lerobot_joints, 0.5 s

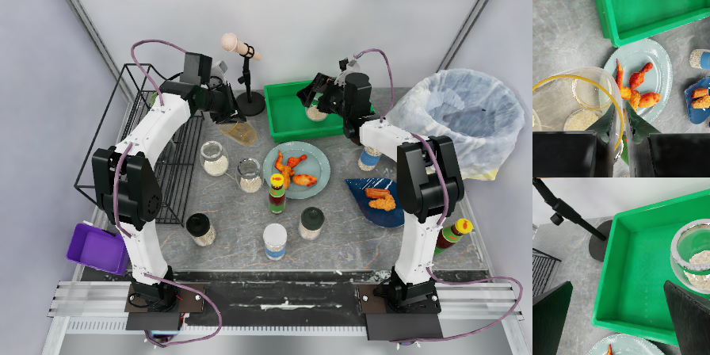R joints 14 118 82 23 -13 30, 565 -102 182, 86 46 -23, 28 -80 -54, 87. L joints -14 113 102 -38 22 -26, 467 110 196, 50 -51 -69, -10 -83 55, 7. Camera -115 15 860, 50 3 -87, 1 -100 -3
{"right_j1.pos": 14.1, "right_j2.pos": 118.2, "right_j3.pos": 81.7, "right_j4.pos": 22.5, "right_j5.pos": -13.3, "right_j6.pos": 30.4, "right_grip.pos": 99, "left_j1.pos": -14.1, "left_j2.pos": 113.2, "left_j3.pos": 102.3, "left_j4.pos": -37.8, "left_j5.pos": 21.9, "left_j6.pos": -26.2, "left_grip.pos": 7}

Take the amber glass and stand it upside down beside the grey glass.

{"right_j1.pos": 19.2, "right_j2.pos": 105.9, "right_j3.pos": 64.4, "right_j4.pos": 38.0, "right_j5.pos": -1.8, "right_j6.pos": 58.0, "right_grip.pos": 100, "left_j1.pos": -11.5, "left_j2.pos": 98.6, "left_j3.pos": 80.1, "left_j4.pos": -8.3, "left_j5.pos": 34.4, "left_j6.pos": -53.2, "left_grip.pos": 0}
